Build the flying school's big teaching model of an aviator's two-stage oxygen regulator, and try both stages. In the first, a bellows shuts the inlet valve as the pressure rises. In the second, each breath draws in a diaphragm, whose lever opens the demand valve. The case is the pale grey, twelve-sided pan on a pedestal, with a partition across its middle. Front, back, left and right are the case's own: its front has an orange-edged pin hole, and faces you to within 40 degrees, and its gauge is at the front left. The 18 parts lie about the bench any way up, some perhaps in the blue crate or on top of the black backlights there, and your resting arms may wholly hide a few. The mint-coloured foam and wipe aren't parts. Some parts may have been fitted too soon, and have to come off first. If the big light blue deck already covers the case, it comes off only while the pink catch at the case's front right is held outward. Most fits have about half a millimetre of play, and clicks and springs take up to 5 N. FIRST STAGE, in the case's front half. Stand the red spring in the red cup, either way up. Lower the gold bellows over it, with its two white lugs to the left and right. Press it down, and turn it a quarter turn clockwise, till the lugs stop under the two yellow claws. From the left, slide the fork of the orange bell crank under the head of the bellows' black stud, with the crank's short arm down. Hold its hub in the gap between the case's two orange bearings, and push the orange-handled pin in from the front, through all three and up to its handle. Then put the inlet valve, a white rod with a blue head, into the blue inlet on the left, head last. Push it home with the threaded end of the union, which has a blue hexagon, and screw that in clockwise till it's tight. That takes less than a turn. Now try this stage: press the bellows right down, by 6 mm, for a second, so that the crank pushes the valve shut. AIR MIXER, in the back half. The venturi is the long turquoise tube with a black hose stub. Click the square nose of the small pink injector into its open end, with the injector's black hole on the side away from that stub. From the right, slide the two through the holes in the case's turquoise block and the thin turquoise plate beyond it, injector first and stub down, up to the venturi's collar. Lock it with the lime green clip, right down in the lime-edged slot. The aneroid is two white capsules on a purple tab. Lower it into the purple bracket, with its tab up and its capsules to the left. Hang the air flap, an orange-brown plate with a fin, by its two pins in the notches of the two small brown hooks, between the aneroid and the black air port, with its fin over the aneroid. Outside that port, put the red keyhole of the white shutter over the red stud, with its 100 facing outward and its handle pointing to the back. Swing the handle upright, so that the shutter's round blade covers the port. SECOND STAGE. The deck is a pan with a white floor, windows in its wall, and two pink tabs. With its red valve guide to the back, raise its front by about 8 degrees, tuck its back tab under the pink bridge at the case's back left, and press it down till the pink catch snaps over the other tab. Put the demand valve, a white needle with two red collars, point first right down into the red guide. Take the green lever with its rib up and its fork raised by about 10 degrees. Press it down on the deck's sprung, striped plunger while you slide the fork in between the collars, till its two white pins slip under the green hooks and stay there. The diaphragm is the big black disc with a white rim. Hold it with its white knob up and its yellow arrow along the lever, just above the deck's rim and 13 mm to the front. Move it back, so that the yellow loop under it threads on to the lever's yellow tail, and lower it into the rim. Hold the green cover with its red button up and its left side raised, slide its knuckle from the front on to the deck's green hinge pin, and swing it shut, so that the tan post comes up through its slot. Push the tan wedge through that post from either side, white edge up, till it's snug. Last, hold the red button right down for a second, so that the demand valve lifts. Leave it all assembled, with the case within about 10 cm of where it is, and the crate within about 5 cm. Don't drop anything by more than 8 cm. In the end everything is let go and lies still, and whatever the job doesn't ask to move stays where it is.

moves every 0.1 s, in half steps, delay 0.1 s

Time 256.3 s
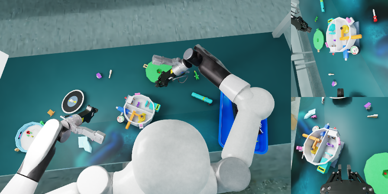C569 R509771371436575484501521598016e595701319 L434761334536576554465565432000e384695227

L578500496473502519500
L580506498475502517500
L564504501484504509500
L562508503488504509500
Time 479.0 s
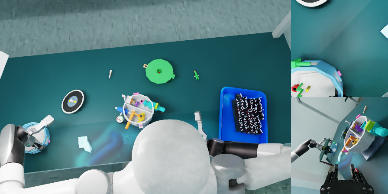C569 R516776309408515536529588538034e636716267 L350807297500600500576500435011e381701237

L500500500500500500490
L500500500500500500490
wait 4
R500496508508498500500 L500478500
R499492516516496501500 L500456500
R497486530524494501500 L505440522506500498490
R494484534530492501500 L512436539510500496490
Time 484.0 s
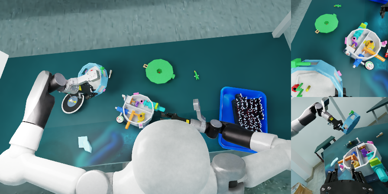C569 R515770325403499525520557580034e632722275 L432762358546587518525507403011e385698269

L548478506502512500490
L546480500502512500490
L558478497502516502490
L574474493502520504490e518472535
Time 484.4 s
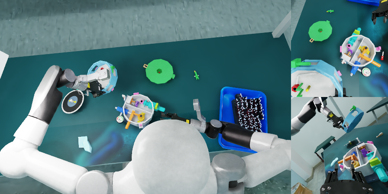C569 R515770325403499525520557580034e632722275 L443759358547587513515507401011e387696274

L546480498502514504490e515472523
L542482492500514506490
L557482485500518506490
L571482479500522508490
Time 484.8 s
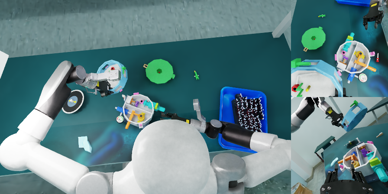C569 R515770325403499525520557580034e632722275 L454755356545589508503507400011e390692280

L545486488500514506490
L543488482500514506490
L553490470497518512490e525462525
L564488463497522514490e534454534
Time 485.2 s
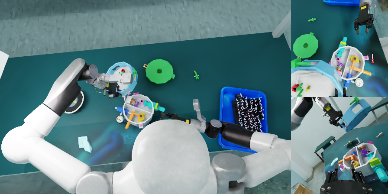C569 R515770325403499525520557580034e632722275 L465753351541591501491505401011e394689285

L554494458499522518490
L548500450497522520490
L538502456495518516490
L524506451495516518490e533454516
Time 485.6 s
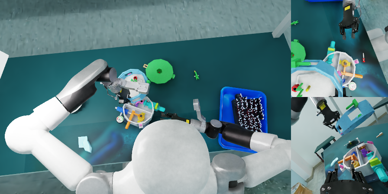C569 R515770325403499525520557580034e632722275 L475753342529595493476500403011e401681291

L517514439495516524490e539444514
L512510453499514522490
L506518452497512520490
L501528444495512522490
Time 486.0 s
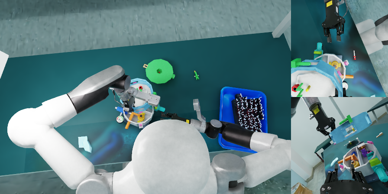C569 R515770325403499525520557580034e632722275 L479756331514598488468493406011e408674295

L500526450495510518490e538460510
L501530474500506510490e532468507
L496534496502504506490
L498536494
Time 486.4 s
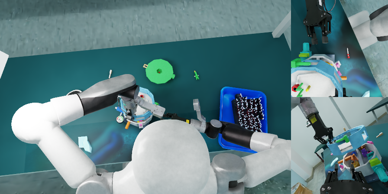C569 R515770325403499525520557580034e632722275 L479762324503599485464488408011e413669297

L500530496
L500522498e514492507
L500518498e516486505
L498514502
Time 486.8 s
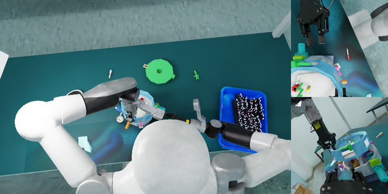C569 R515770325403499525520557580034e632722275 L479768323503599485463487408011e415670298

L500514500
L502514500
L502514500
L500510502
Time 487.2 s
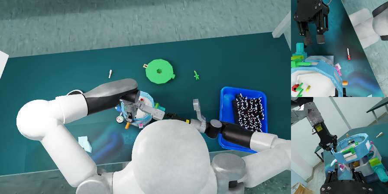C569 R515770325403499525520557580034e632722275 L479771323503599485463487408011e416670299

L500506502
Le508492500
Le508492500
L500496504
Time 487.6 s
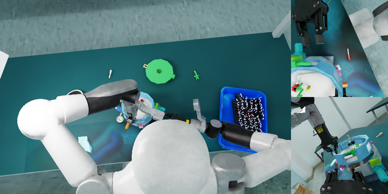C569 R515770325403499525520557580034e632722275 L479773322503599484463486408011e416670300

L502498504
L502498504
hold
hold
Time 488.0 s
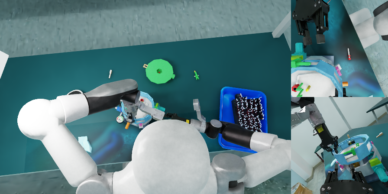C569 R515770325403499525520557580034e632722275 L479772323502599485463487408011e417670300

hold
L500504500
L500510502
L498514500
L498514504500500502490
L498512506
L498510510
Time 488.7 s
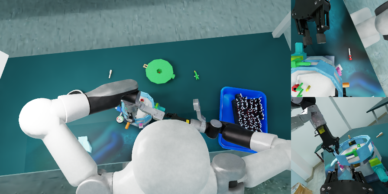C569 R515770325403499525520557580034e632722275 L479774324502599485463487408011e417671300

L495508512
L496504510
hold
hold
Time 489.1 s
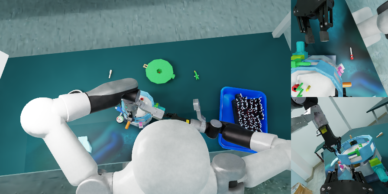C569 R515770325403499525520557580034e632722275 L478775325502599485463487408011e418671301

hold
L498508500506500502490
L500512500510500502490
L500510500506502500490
L500510498506502500490
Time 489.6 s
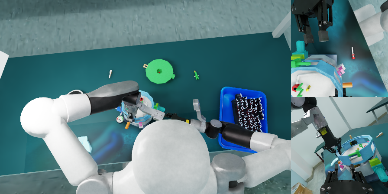C569 R515770325403499525520557580034e632722275 L478777326501599489463490408011e418672301

L500514496510500500490
L500510496508500500490
L500510496506500500490
L500512496508500500490e488518501
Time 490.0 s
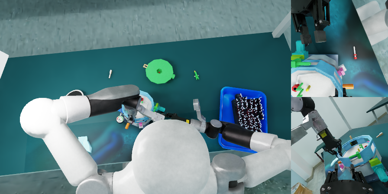C569 R515770325403499525520557580034e632722275 L478779325500600494463495407011e417672301

L500510496508500500490e488518501
L502510496506500500490
L502510496506500500490
L502512498
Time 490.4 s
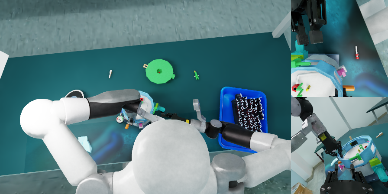C569 R515770325403499525520557580034e632722275 L478781325500600499463499407011e416675301

L502512498
L500500500
hold
hold
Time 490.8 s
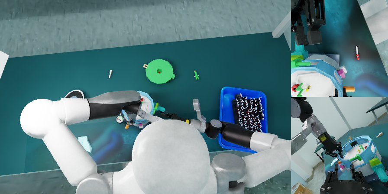C569 R515770325403499525520557580034e632722275 L478781325500600501463500407011e415675301

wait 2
L500502500500500500515
L500502500500500500515
L500502500500500500512
hold
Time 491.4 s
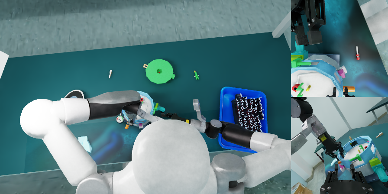C569 R515770325403499525520557580034e632722275 L478782325500600501463501407023e415675301

hold
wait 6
L500478500
L500458500
L502436500
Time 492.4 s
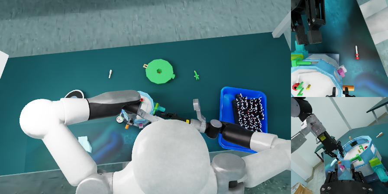C569 R515770325403499525520557580034e632722275 L478779325499600500463500407024e415674300

L502424498500500496500
L495440486497504482506
L487460473495508468506
L480476465494506464500e404540419
